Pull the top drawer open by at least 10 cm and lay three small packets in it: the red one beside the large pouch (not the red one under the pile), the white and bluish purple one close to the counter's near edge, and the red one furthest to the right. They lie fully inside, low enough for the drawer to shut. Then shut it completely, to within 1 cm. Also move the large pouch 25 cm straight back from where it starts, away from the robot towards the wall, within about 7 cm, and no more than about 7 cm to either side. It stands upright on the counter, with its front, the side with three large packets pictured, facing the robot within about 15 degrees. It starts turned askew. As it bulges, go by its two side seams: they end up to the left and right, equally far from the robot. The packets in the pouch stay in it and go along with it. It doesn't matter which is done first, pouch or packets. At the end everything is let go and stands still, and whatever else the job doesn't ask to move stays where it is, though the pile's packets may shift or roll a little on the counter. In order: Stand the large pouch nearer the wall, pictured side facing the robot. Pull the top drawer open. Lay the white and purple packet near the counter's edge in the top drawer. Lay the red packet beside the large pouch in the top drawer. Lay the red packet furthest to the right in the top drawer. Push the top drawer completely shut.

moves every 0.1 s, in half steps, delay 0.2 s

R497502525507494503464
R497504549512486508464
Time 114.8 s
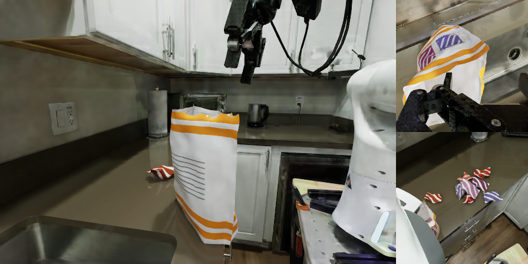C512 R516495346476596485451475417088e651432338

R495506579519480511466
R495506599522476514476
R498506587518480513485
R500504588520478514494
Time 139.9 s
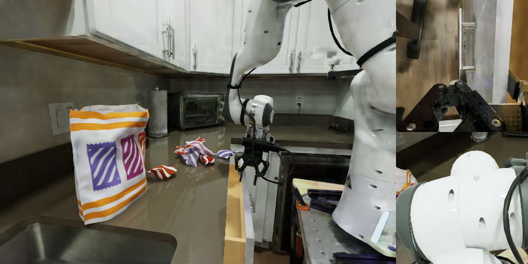C512 R550591435482597484403485520045e557432381

R513502501496502505464
R526502496497502503473
R538502493497500501476
R548502491497500501476
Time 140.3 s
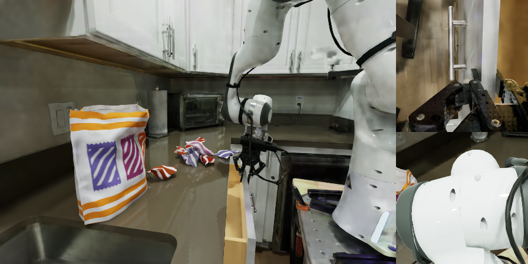C512 R548591436480597484403483520024e558432382

R575502485497502501476
R599502481
R589502483
R599502479
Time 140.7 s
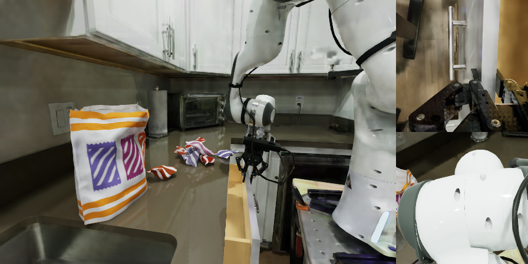C512 R553591435479597484403483520024e559431383

R604502479
R585502481
R581502482
R575502484
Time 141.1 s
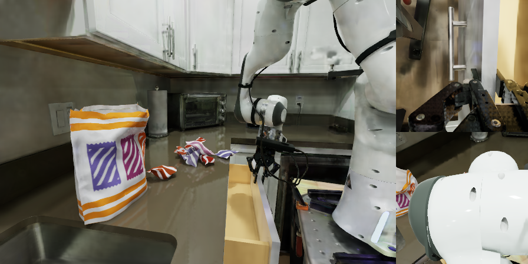C512 R564591433479596483404482520024e563430385

R556502488
R540502489
R525502494
R516502494
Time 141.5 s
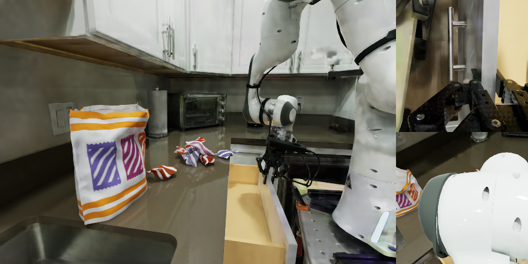C512 R572591432479596483404482520024e565429386

R513502495500502500520
R513502495500502500520
R513478495500502500520
R511454496500500500513
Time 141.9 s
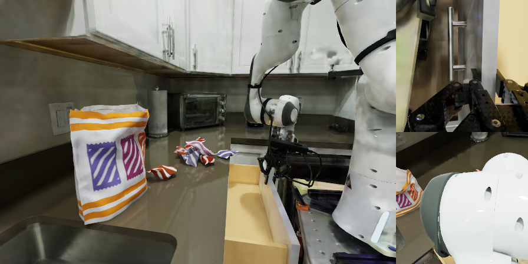C512 R572591431479596483404482520030e566429386

R504418495500500500505
R492386494
R484372486
R476370476500504509500
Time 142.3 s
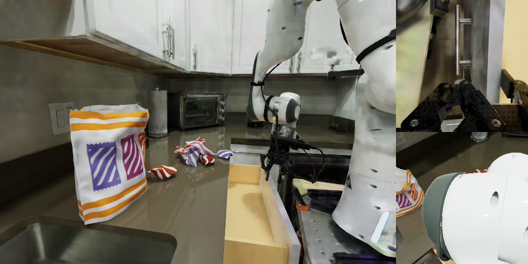C512 R577585434484597483403487519044e574425383

R464406468500506515500
R459438468501506518500e670470445
R463464475502504516500
R474482480500504509500
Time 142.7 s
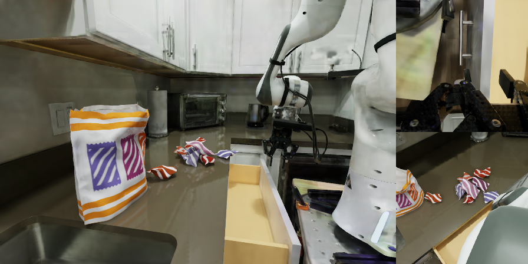C512 R577571433483597483403487519044e594416374

R484492486
R490496489
R491496491
R490496493
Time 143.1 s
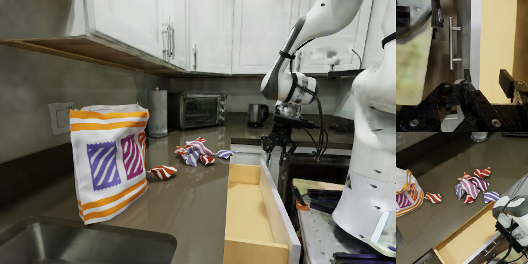C512 R575569432480597483404483520044e603415371

R492496494
R493496497
R495498498
hold
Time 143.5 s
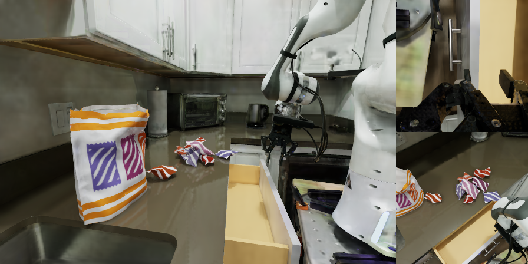C512 R574569431479596483404483521044e604415371

hold
hold
hold
R504502502
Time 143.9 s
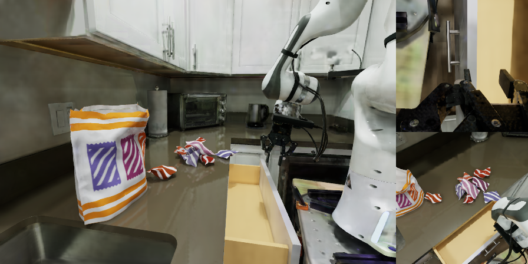C512 R573569431479596483404482521044e606415370

R504502502
R504502502
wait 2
R495492502503486499500
R489482504504474500500
R477470507505462502500
R466458511505454504500
R463452514504448506500
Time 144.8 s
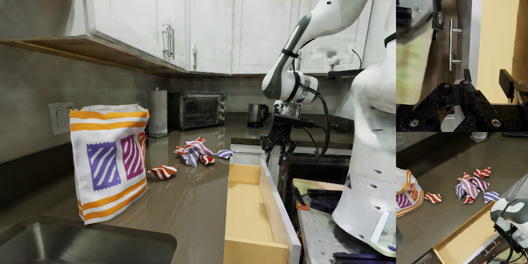C512 R573568431482597484402484511044e606415370

R465450515503446508500
R468452518503444508500
R468456516503442508500
R468460518502442505540
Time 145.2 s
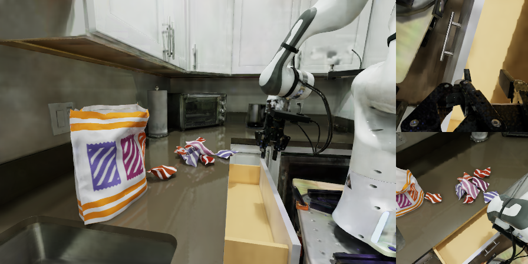C512 R568563433485597483403482486044e609415369

R468462518503442503540
R468464523503440503540
R469466525504440502533
R472470529502440501524
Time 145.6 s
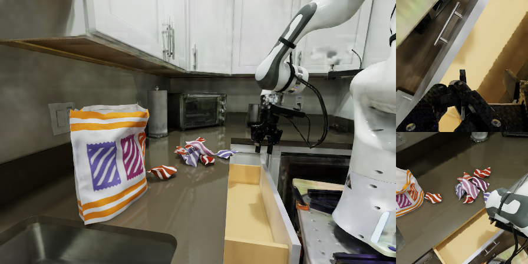C512 R563559436487598483410481460063e609415369

R475474531503440499516
R480480535503440499507
R481484537503440499500
R482488540503442497500
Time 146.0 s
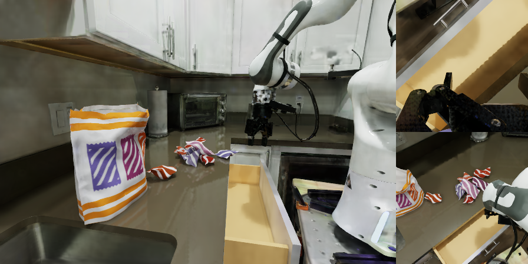C512 R558555440489598484426481436087e607415369

R478488543503442499500
R476490544503442499500
R475492546501442498500
R475494546501442498500
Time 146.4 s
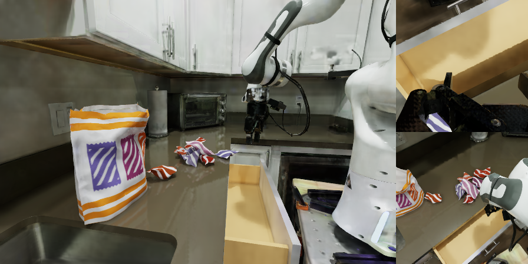C512 R555554445493599486447485417087e600415371

R474496548501442498500
R472496547503442499500
R470496546503442499500
R469496543502442501500
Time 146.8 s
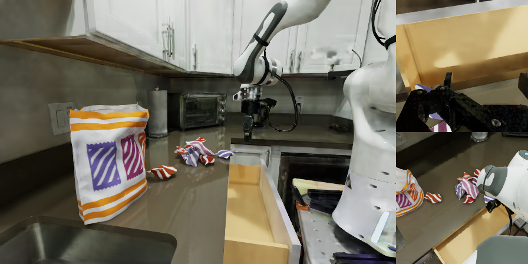C512 R552553452497599488472488405087e592416372

R468496542500442500500
R468498542500442500500
R469498543500442500500
R471500544500444500500
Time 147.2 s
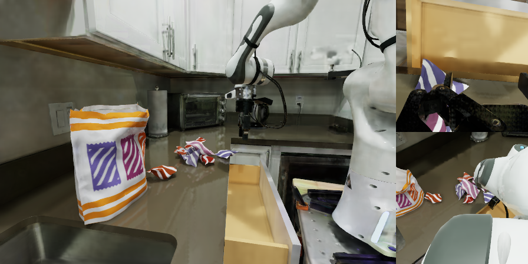C512 R548552458499600492500492400087e584418373

R471500544500444500500
R471500544501444503500
R469502545501442503500
R469504545501442503500
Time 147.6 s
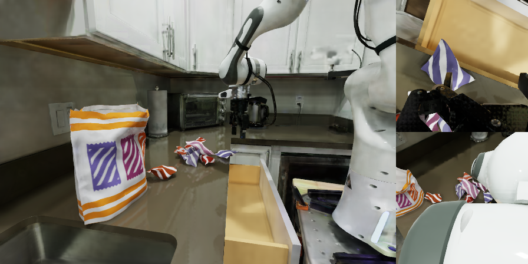C512 R544551464502600496527496404087e578419374

R468506547501444503500
R468512547501446503500
R469518543500452504500
R472520538500458504500e473522532
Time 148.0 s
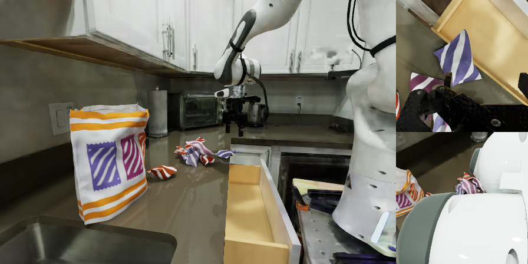C512 R541551470502600499553498415087e574421376

R478524530500470504500
R484526521498478504500
R486526516498484504500
R484526515498486504500
